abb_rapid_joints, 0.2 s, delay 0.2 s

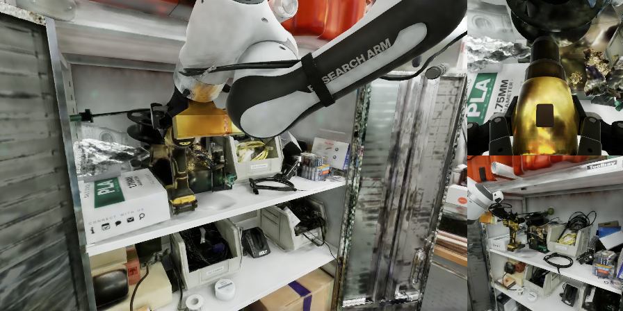R joints 22 11 4 -102 -52 156 61, 712 316 212, 80 6 -60, 7 -100 0, 59. Camera 162 448 275, 86 -45 -22, -46 -89 1
MoveAbsJ [21.6,10.5,4.4,-102.0,-52.4,156.0,60.9], vmax, fine, tool0;
g_MoveTo 59.5;

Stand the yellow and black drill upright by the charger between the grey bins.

MoveAbsJ [21.4,10.0,4.5,-102.7,-52.1,156.2,60.4], vmax, fine, tool0;
g_MoveTo 19.1;
